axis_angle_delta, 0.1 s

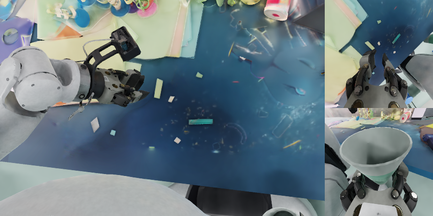R 44 -174 25, 87 44 -21, 43 -90 -9, 80. L 307 121 108, 8 -46 -88, -74 -62 26, 16. Camera 157 -200 861, 14 33 -93, 6 -94 -33

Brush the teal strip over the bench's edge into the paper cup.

right position: -0.1 0.1 -5.6; rotation: -0.93 -0.12 -0.35 0.5; gripper: 7.8
left position: -1.4 -4.8 -2.8; rotation: 0.07 0.53 -0.85 7.7; gripper: 1.5
